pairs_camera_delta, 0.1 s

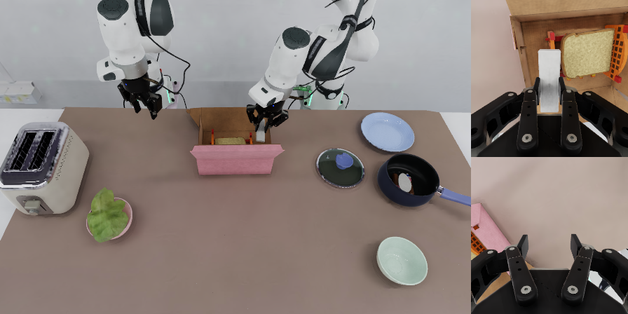R -286 -141 950, -2 58 81, -90 -37 24, 60. L 86 -96 993, -17 56 81, -98 -15 -11, 28. Camera 900, 2 -58 -81

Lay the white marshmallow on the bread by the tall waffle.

R: rotation rx=-0.1 ry=+0.0 rz=+0.0 grip=+1 | L: position x=-48 y=+5 z=-5 rotation rx=+0.6 ry=-2.6 rz=-0.5 grip=-28
